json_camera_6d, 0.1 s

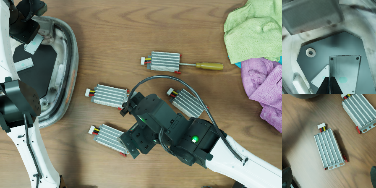R -21 89 740, -56 2 83, 65 -61 45, 89. L -336 -167 835, -3 21 98, 88 46 -7, 2. Camera 906, 1 -33 -94
{"right": {"position": [-0.021, 0.089, 0.740], "rotation": [-0.513, -0.795, -0.323, 0.653, -0.606, 0.454], "gripper": 0.089}, "left": {"position": [-0.336, -0.167, 0.835], "rotation": [0.468, -0.861, 0.200, 0.883, 0.463, -0.071], "gripper": 0.002}}

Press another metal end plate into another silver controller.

{"right": {"position": [-0.032, 0.066, 0.724], "rotation": [-0.334, -0.918, -0.213, 0.742, -0.396, 0.541], "gripper": 0.090}, "left": {"position": [-0.334, -0.167, 0.831], "rotation": [0.466, -0.863, 0.194, 0.884, 0.463, -0.066], "gripper": 0.000}}
